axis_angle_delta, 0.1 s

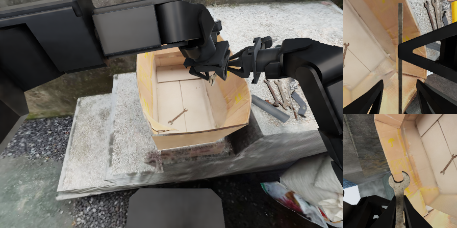R 576 -133 123, 43 76 -48, -24 -41 -88, 11. L 533 -100 113, -2 -52 -86, -43 -77 47, 49. Base. Camera 218 25 437, 50 0 -86, 0 -100 0

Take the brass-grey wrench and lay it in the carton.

right position: 0.1 0.0 0.2; rotation: 0.12 -0.97 -0.22 0.2; gripper: 0.0
left position: 0.0 -0.1 0.1; gripper: 5.0
base: 0.0 0.0 0.0
